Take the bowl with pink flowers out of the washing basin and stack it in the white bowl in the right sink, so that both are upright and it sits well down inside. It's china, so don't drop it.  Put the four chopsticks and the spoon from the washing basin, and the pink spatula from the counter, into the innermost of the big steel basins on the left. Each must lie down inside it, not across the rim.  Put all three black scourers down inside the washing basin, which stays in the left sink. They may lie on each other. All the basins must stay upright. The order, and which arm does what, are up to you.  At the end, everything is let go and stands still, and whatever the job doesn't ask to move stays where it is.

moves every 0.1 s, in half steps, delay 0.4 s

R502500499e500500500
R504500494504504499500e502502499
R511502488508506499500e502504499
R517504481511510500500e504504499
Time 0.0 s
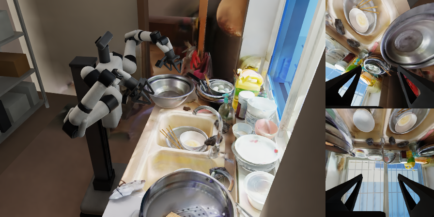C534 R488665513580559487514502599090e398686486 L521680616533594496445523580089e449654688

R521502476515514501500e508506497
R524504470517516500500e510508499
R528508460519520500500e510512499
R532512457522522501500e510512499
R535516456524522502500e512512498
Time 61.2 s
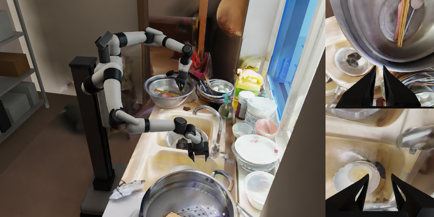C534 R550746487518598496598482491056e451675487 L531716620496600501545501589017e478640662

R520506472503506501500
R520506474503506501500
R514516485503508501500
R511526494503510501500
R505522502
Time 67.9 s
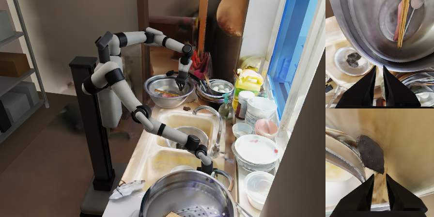C534 R555765461503594466598490480029e474686512 L531716620496600501545501589017e478640662

R499498496
R501498496
R501498496
hold
R499504504
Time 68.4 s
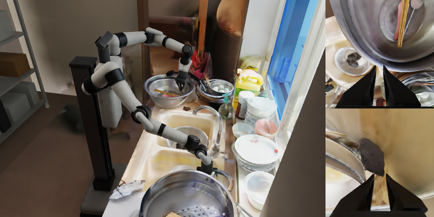C534 R555766462503594467598491482029e474686512 L531716620496600501545501589017e478640662

R499504504
hold
hold
hold
hold
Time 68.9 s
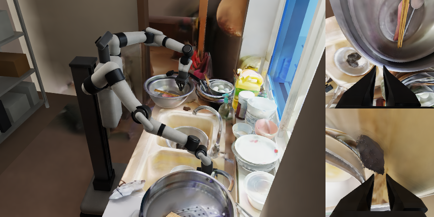C534 R555766461503594466598490480029e474686512 L531716620496600501545501589017e478640662

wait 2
R500502500
R499506503
R499510504
R499512504
R500514506
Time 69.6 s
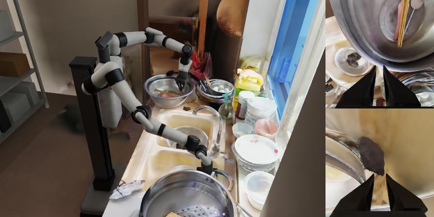C534 R555766462503594466598490481029e474687512 L531716620496600501545501589017e478640662

R501514508
R501510508
R500508506
R501506504
R501506502
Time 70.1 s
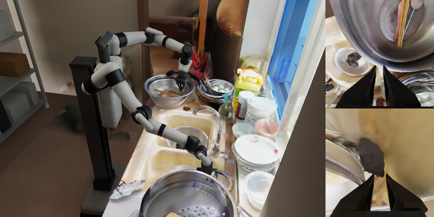C534 R555767462503594466598490481029e475688514 L531716620496600501545501589017e478640662

R499506503
R501506502e495498493
R501506502e495498493
R500504500e495498493
R498504501e495498493
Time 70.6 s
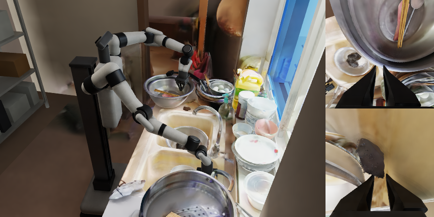C534 R555768463503594466598490481029e475689515 L531716620496600501545501589017e478640662

Re497498491
Re497498491
Re497498491
R501504502500498500500
R499506503501496502500
R499506503499496503500
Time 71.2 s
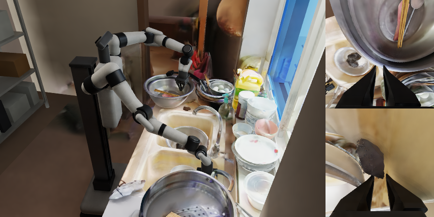C534 R555768463503594466598490481029e475689515 L531716620496600501545501589017e478640662

R499508504499496503500
R499508504499496503500
R499508504501496502500
R499506503
R498504501
hold
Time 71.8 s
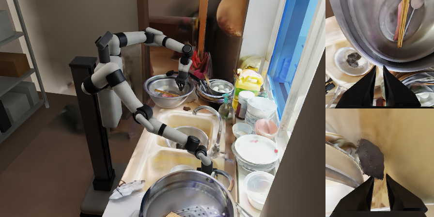C534 R556768463504594465598490484029e475690516 L531716620496600501545501589017e478640662

hold
hold
hold
R500502500500500500495
R500502500501500502495
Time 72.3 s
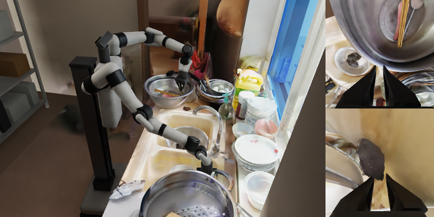C534 R556769464504594465599491486029e475690516 L531716620496600501545501589017e478640662

R500502500500500500494
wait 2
R504498501
R503498501
R504498501
R504498501
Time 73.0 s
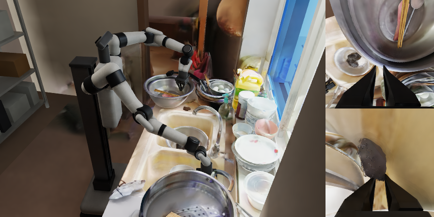C534 R555770464503594465599491486022e475690516 L531716620496600501545501589017e478640662

R504498501
R504498501
hold
hold
R502498499500500500495
R503498501501500502495
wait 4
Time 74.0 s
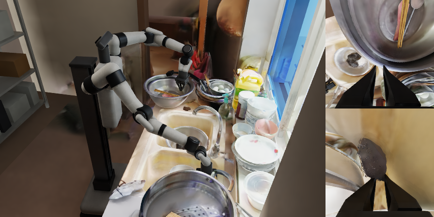C534 R555770464504594465599491486020e475690516 L531716620496600501545501589017e478640662

hold
hold
hold
R499500498500500500495
R499500498500500500507
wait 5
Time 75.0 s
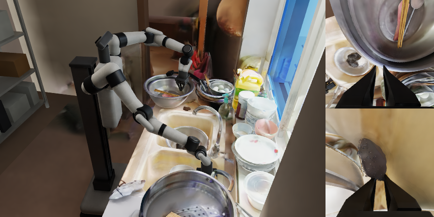C534 R555769464504594465599491486019e475690517 L531716620496600501545501589017e478640662

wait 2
R502496499
R502494499
R504490501
R504488501
R505486502
R507482502
R507484502500500500507
R506488500
R504492499
R504492499
R504492499
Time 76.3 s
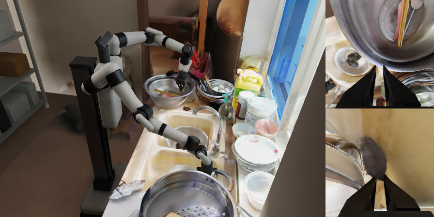C534 R555769464503594466599492486017e476689517 L531716620496600501545501589017e478640662

R504492499
R503492497
R502496499
hold
hold
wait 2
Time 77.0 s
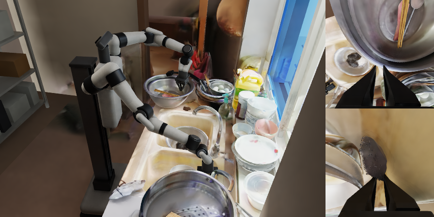C534 R556767465503594466599492486017e476689517 L531716620496600501545501589017e478640662

R502496499
R504492499
R506488500
R506486500e513466502
R504490501e513468500
R508492499e508480499
R508496499
R506498500e504490501
R496506501e504486501
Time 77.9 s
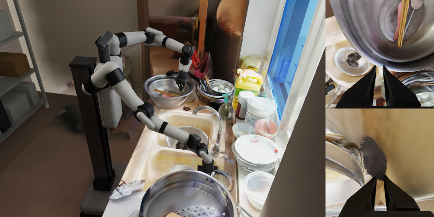C534 R556766465501594466599494486017e477687517 L531716620496600501545501589017e478640662

R497508503e506484498
hold
R506492498e504486499
Re506480498
hold
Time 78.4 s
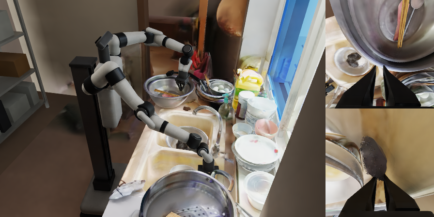C534 R556766465502594466599493486017e477685517 L531716620496600501545501589017e478640662

R506496498
R503498497
R496502499e504490499
R489510500e504488501
hold
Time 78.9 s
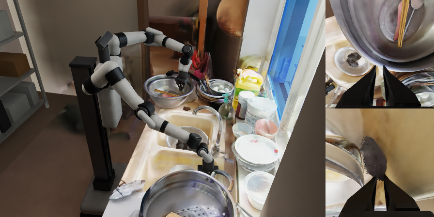C534 R557765466503594466599492487017e478685517 L531716620496600501545501589017e478640662

R509494501e502492499
R505496502e504490499
R499502503e504488501
R494506502e504488501
Re504486499
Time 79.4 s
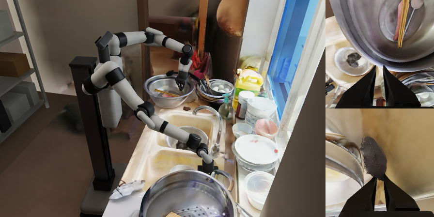C534 R557765465503594466599492486016e477685517 L531716620496600501545501589017e478640662

Re504486499
R498502501498500501507e504486499
Re504486499
R504496499
R509490495
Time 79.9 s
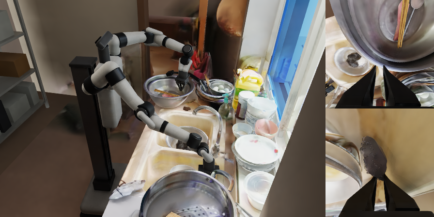C534 R558765465503594466599491486016e477686517 L531716620496600501545501589017e478640662

R504492494
Re502492499
R494508500
hold
R496504501
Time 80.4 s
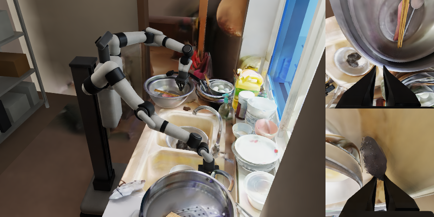C534 R558765465503594465599492487016e478685517 L531716620496600501545501589017e478640662

R496504501
hold
R504494499e503492501
Re504490501
hold
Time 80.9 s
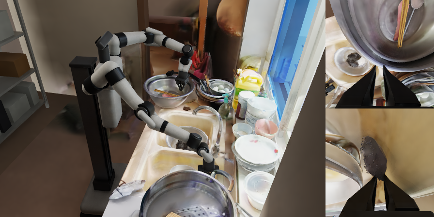C534 R557766465503594465599492486016e477685517 L531716620496600501545501589017e478640662

R505498502
R503498503
hold
hold
hold
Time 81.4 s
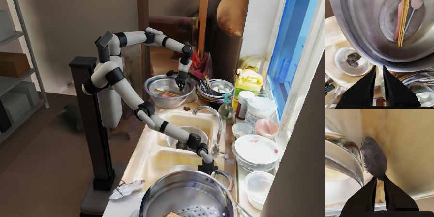C534 R556766464502594465599493485016e477685517 L531716620496600501545501589017e478640662

hold
hold
hold
hold
hold
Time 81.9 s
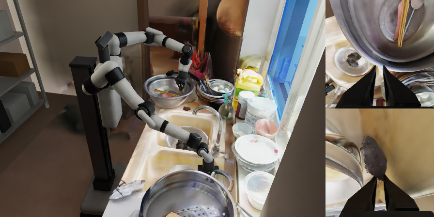C534 R557765465503594465599492486016e478685517 L531716620496600501545501589017e478640662

hold
R502496499e497504499
R508486499502500499500e495514498
R513472500e489526498
R509458495e484536497
R501456496e481542500
R495454498e481542500
R490458501e480536498
R485466499e482530498
R485482499e487520498
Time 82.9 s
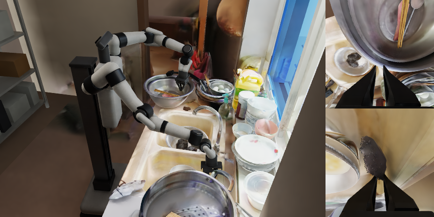C534 R560757465504594465599491486015e476689516 L531716620496600501545501589017e478640662

R486498496e493512498
R489508500
R491508499
R493504498
R494504500
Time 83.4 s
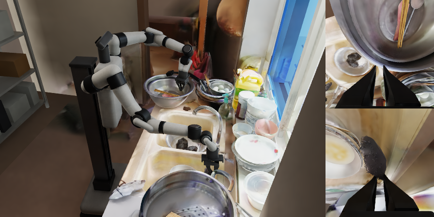C534 R560747465504594465599490487015e472696516 L531716620496600501545501589017e478640662

R493504498
R496502499
hold
hold
hold
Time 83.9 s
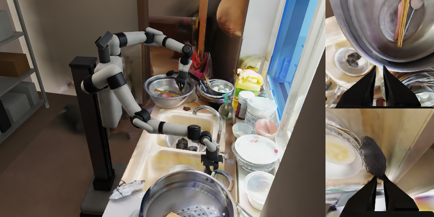C534 R559747465504594466599491486015e472696516 L531716620496600501545501589017e478640662

R503470503501496497500
R506442506501494496500
R517432513504484486500
R525438523506472481500
R508464533506470481500
R494482542506470481500
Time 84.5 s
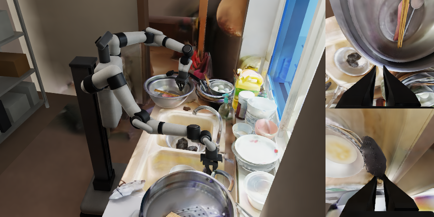C534 R559744466504594467599491488015e471698516 L531716620496600501545501589017e478640662

R481498555507472483500
R474504564507474485500
R478506552507480489500
R476512553507482489500
R472510559506480487500
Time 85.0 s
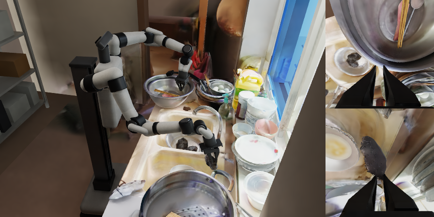C534 R562730474529593475596473511015e465705516 L531716620496600501545501589017e478640662

R474510558506480487500
R474514558506482487500e449534499
R473512562505480485500e443532495
R476512564505478485500
R476516566506478487500
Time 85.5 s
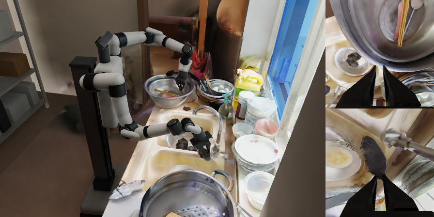C534 R556730489544589487588461528015e454717519 L531716620496600501545501589017e478640662

R478514571507476483500
R485512558505478485500e456514490
R486518558506484492500e461510491
R488520562504488492500
R494514555504490492500
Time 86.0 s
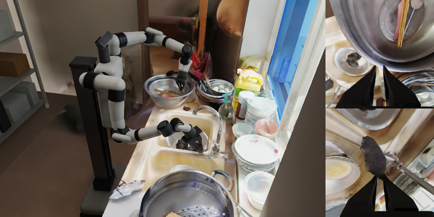C534 R549732504556583500576449541015e443724521 L531716620496600501545501589017e478640662

R499524551501506502500
R505528557497518510507
R506528572498518511500
R509534554495520510500e502508535
R512538553497520510500e506504530
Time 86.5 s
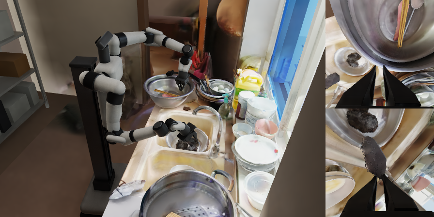C534 R546737518561579508567444548015e435728522 L531716620496600501545501589017e478640662

R514542559498516511500
R517546553496518512500
R519546553497518510500
R519542555497516510500
R522540551497516510500
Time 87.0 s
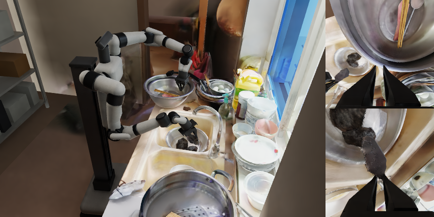C534 R548745533554584495579452539014e435731532 L531716620496600501545501589017e478640662

R524534549496514508500
R520526539498514505500
R518518532498510505500
R515516524499506503500
R513514519498506501500
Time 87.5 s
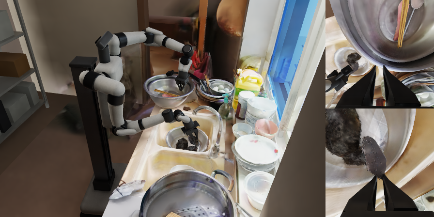C534 R552758546543589485588463528014e440730542 L531716620496600501545501589017e478640662

R512512515
R512508515
R512504509
R508504506
R508506504e508496487
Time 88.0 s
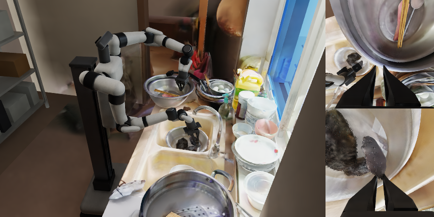C534 R554765551536591480592468521014e444729547 L531716620496600501545501589017e478640662

R508508504e507496485
R506510504
R503506503
R504504505
R504502505
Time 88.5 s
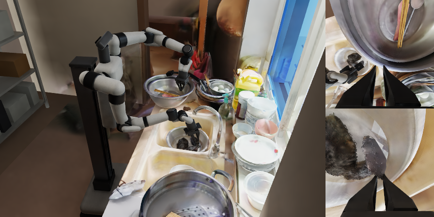C534 R555768553537591480592467521013e445728547 L531716620496600501545501589017e478640662

R504502505
R504500505
R504500505500500500507
R504498505
hold
hold
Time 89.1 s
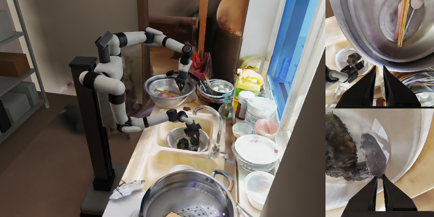C534 R555769552537591479592467521013e445728546 L531716620496600501545501589017e478640662

hold
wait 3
R500500500500500500529
R500500500500500500529
R499500498500500500518
hold
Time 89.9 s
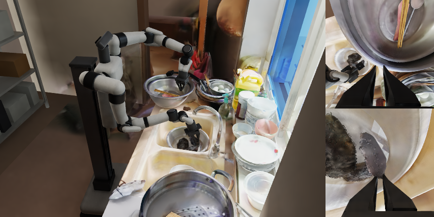C534 R555769553537591479592467521012e446728546 L531716620496600501545501589017e478640662

hold
hold
hold
R494472502
R489442504
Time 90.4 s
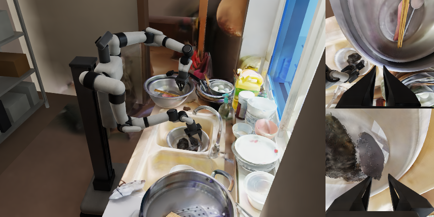C534 R555769553537591479592467521040e446728546 L531716620496600501545501589017e478640662

R486412503
R480404498
R483420495
R490438495
R495470498
